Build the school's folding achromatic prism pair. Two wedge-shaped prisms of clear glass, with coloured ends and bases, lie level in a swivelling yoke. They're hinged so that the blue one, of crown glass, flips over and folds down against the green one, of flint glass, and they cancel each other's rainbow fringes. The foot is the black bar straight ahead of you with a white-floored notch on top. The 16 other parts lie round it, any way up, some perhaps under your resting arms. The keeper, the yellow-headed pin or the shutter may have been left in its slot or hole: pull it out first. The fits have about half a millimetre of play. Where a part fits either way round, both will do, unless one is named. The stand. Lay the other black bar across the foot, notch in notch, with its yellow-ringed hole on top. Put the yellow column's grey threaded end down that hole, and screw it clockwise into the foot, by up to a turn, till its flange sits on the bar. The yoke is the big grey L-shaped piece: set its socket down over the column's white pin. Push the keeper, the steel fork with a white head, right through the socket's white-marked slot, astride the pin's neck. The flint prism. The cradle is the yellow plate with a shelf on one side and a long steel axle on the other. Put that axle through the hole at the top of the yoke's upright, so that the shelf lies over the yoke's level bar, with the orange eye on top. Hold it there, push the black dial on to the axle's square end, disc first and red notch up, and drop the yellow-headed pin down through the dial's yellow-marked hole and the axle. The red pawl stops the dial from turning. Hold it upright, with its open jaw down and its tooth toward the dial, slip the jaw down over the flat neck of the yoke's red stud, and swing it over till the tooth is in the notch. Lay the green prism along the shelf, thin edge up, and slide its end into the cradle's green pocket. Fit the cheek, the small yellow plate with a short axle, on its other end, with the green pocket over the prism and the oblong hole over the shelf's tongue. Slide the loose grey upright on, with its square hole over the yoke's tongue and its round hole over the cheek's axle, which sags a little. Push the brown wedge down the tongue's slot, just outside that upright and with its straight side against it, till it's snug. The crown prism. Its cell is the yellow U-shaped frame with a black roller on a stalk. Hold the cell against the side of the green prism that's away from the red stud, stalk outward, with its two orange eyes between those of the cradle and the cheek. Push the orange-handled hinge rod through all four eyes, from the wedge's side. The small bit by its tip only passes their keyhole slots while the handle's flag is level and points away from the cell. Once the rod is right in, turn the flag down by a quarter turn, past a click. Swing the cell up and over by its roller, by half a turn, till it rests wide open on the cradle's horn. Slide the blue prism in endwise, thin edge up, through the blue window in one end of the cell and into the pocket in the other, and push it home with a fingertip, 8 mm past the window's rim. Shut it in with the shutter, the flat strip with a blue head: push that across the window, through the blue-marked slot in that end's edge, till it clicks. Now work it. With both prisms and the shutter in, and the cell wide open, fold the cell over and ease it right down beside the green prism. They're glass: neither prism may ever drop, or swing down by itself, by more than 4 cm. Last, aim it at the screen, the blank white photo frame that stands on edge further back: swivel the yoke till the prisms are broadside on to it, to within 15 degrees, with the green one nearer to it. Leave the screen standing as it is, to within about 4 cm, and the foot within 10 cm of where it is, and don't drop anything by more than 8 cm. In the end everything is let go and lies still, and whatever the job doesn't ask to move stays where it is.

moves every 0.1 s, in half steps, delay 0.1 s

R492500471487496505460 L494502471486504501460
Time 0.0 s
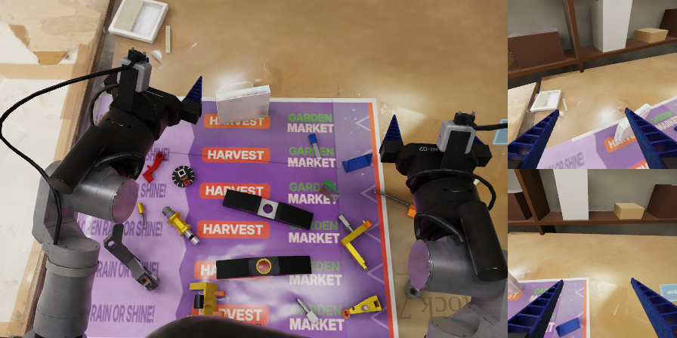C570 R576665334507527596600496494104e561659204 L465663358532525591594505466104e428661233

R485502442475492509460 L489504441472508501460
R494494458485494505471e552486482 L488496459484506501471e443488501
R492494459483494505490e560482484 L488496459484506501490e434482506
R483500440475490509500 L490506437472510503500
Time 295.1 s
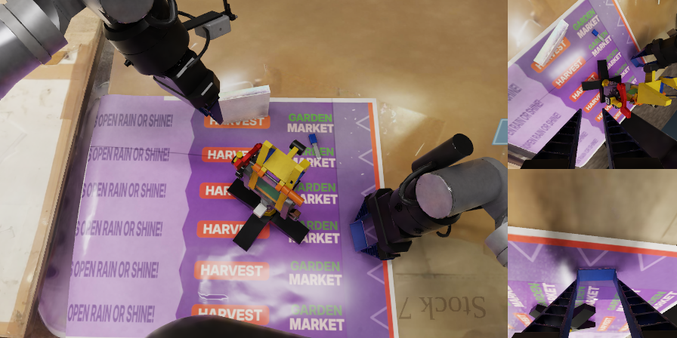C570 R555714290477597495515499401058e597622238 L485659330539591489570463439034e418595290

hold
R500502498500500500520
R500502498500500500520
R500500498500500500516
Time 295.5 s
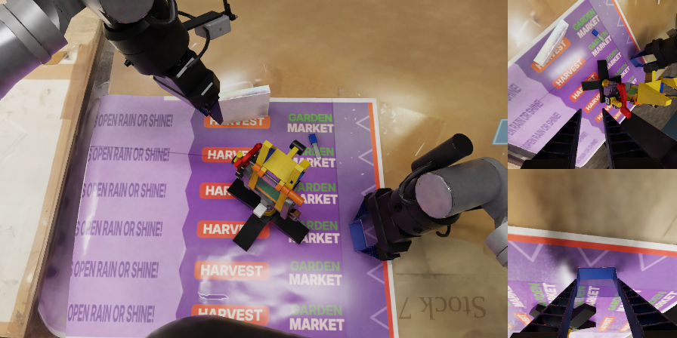C570 R555714290477597495515499401068e597622238 L485659330539591489570463439034e418595290

hold
hold
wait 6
R511470502500498500500
R519438503502496500500
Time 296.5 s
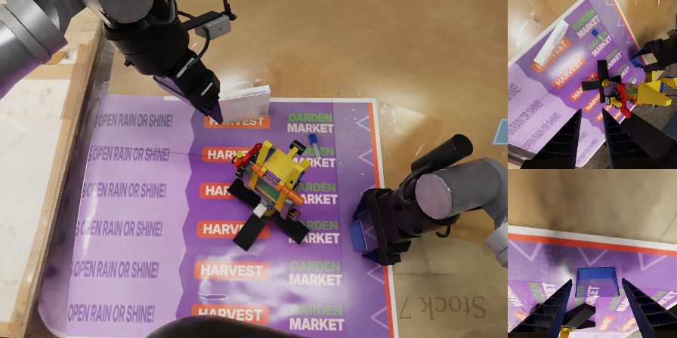C570 R556713290477597495515499401077e597622237 L485659330539591489570463439034e418595290

R513452504511484494500
R501482496518474488500
R493496487520470486500
R495500485520470486500
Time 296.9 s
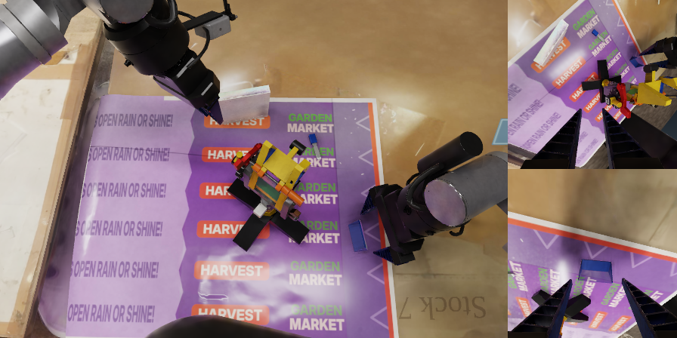C570 R558706290484599502528507404077e601617235 L485659330539591489570463439034e418595290

R495500485520470488500
R497500484518470488500
R497502484518470486465
R495502485520470486465
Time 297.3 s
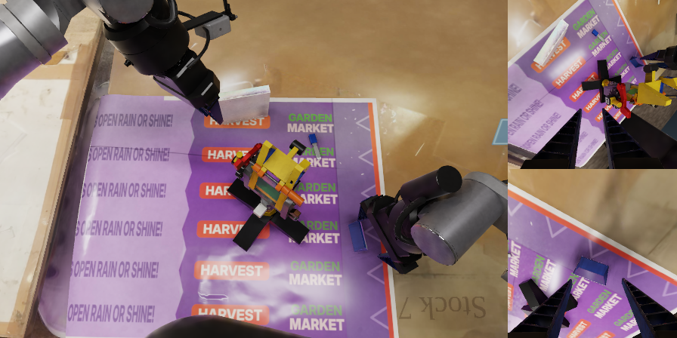C570 R558706288492599514549517414070e605615230 L485659330539591489570463439034e418595290

R495500483518470488479
R495500483518470488500
R497502484520472486500e507510472
R495502483518472486500e507512472
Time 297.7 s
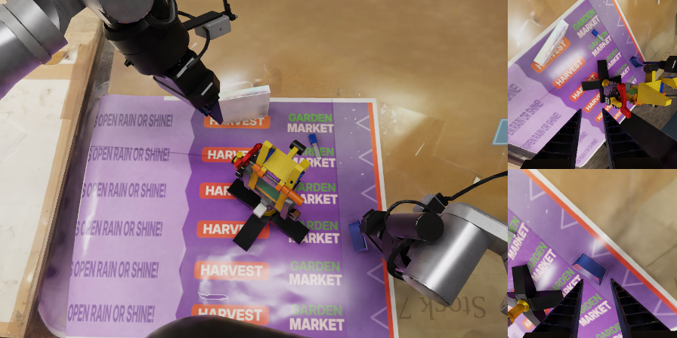C570 R558706286498596529568523430043e607614226 L485659330539591489570463439034e418595290

R495500485518470486500
R497500484518470486500
R494504481518472488500
R497502482518472488500
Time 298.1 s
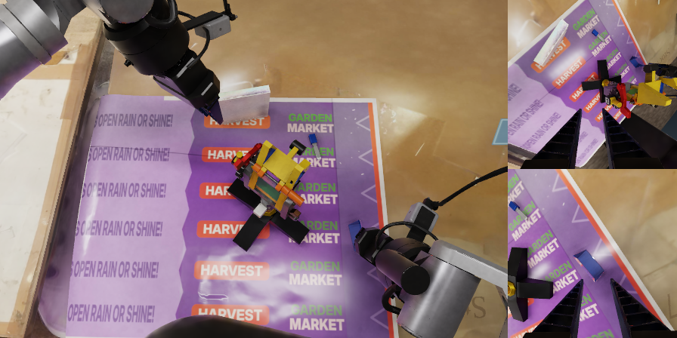C570 R558705284500590543584523450043e609615220 L485659330539591489570463439034e418595290

R496504480518470486500
R497502484518470486500
R496504480516472487500
R497502482518472486500
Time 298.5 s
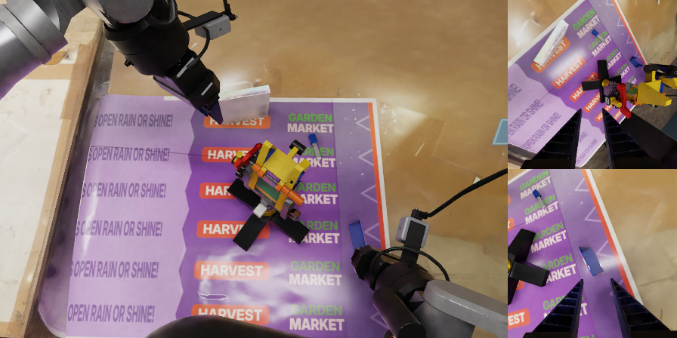C570 R558705282498583556594520473043e610615214 L485659330539591489570463439034e418595290

R496504480518472486500
R499504482518472486500
R499506482518472486500
R499506482518472486500
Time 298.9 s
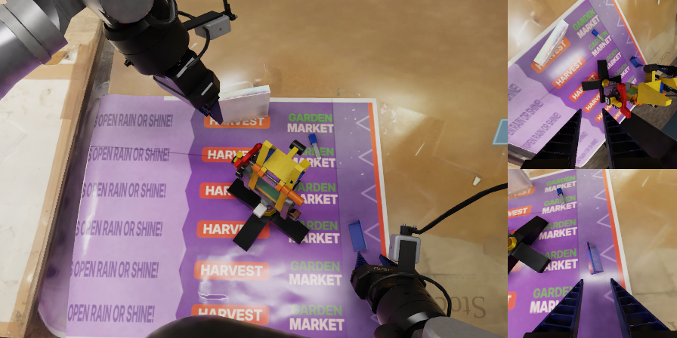C570 R557705280493574567599512497043e611616208 L485659330539591489570463439034e418595290

R500512490510482490500
R502516500503492495500
R500514508504492497500e494514491
R501514508505492495500e494516489
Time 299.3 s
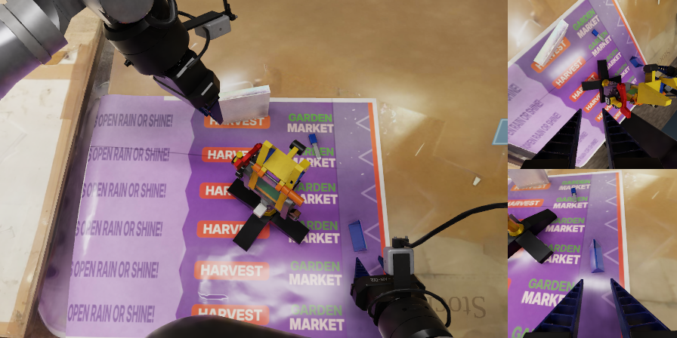C570 R556706279488569571599506510043e611616204 L485659330539591489570463439034e418595290

R502512510505494495500
R500512508504496497500
R499508504
R500504500
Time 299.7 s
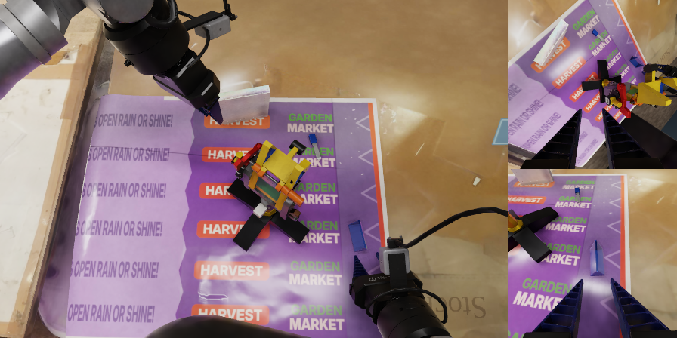C570 R556708280487567573599504514043e610619203 L485659330539591489570463439034e418595290

hold
hold
R500510508499498496500
R499516516
R499516518499498496500
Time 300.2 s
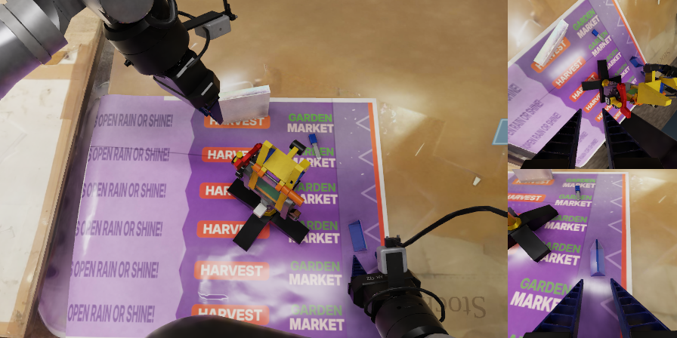C570 R556710281487568573599503515043e610620204 L485659330539591489570463439034e418595290

R499514515
R498508509
R499506506
R500510508
